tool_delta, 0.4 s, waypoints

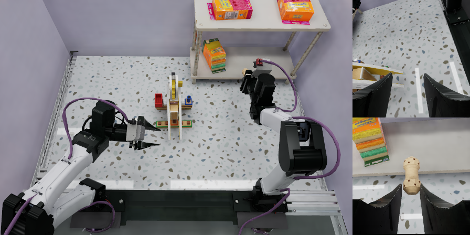R 307 809 647, 0 24 97, 100 5 -1, 27. L -64 755 348, 98 21 1, -5 27 -96, 49. Camera 961, 0 87 49, 100 -1 0

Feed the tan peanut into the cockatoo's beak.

R518446445532504495473 L500500500500500500501
